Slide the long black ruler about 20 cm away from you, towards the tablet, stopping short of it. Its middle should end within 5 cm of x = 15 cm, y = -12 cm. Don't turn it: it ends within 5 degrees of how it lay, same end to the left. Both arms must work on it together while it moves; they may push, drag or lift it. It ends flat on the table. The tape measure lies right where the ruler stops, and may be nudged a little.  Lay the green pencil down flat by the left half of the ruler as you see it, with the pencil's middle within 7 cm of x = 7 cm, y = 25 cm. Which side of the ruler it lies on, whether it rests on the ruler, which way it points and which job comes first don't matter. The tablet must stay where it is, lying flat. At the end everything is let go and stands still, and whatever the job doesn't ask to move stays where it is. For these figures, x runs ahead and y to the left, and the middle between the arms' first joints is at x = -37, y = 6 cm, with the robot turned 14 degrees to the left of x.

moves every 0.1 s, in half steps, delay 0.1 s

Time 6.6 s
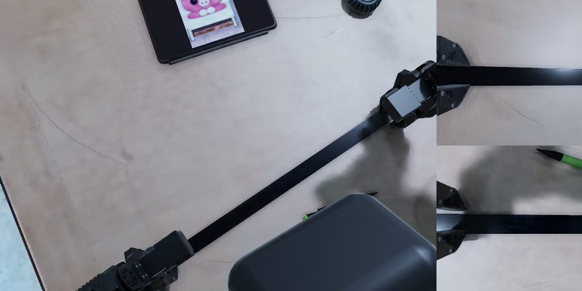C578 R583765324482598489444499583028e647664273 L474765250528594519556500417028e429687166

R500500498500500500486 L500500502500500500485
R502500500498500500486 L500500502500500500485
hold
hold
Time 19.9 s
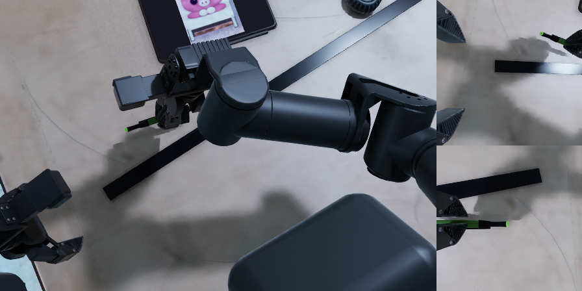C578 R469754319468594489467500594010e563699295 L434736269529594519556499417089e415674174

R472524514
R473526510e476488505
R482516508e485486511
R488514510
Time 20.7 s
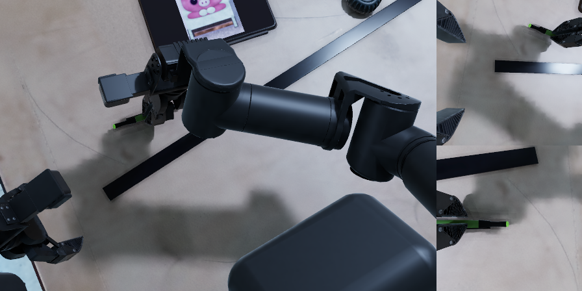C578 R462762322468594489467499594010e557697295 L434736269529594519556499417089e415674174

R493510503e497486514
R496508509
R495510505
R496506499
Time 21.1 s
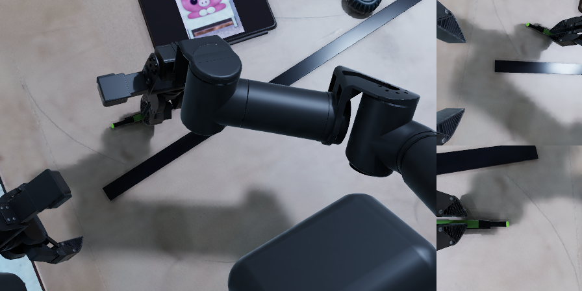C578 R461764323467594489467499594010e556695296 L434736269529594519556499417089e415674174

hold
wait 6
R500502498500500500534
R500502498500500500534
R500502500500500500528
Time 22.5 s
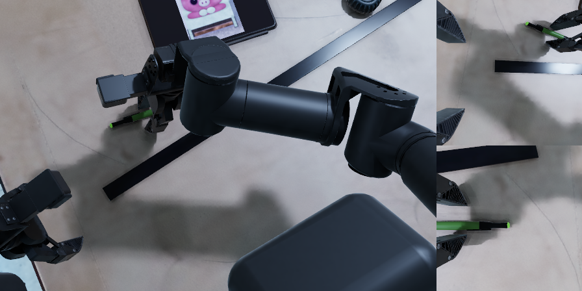C578 R461765323467594489467499594042e556695296 L434736269529594519556499417089e415674174

hold
R500476500
R500454500
R501440504
R505438505
R511438505501500504509e524480530
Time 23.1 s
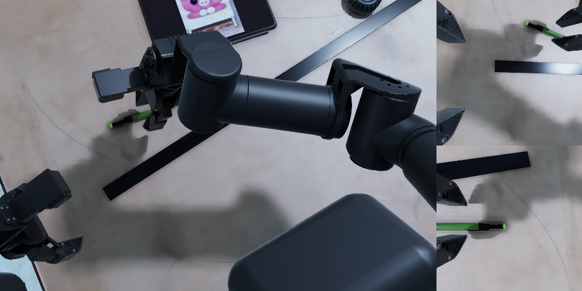C578 R461756322467594488467501594042e557693299 L434736269529594519556499417089e415674174

R516440503498500510509e537486529
R523442505497500512517
R526444502497500514513
R529446498497500514518
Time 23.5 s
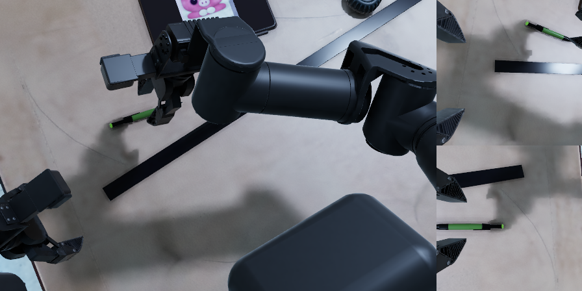C578 R465744322461591487467500594055e563691303 L434736269529594519556499417089e415674174

R531448497495502511513
R518470500496502507509
R506492501
hold
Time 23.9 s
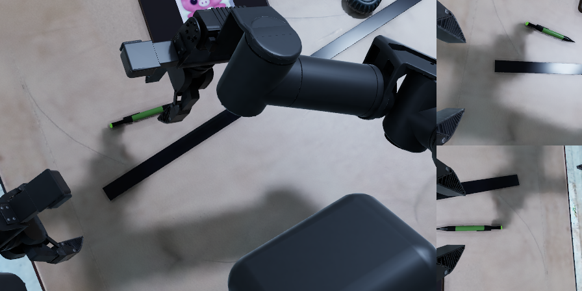C578 R469735322455588485467499594069e570692304 L434736269529594519556499417089e415674174

hold
hold
hold
hold
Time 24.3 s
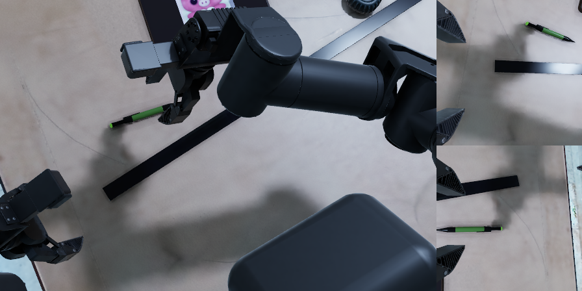C578 R469736322455588485467500594070e571692304 L434736269529594519556499417089e415674174

hold
hold
hold
hold
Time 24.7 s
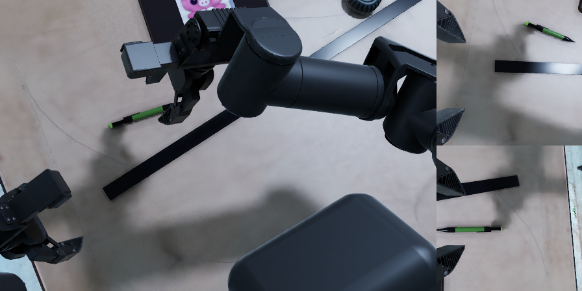C578 R469736322455588485467500594070e571692304 L434736269529594519556499417089e415674174

hold
hold
hold
hold
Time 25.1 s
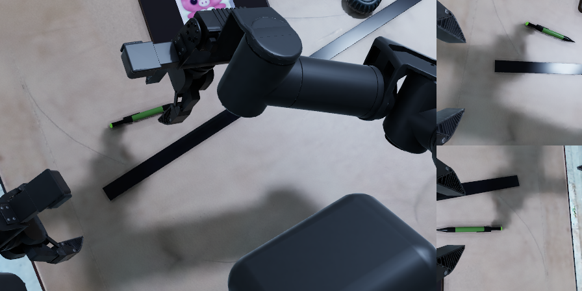C578 R469736322455588485467500594070e571692304 L434736269529594519556499417089e415674174

done
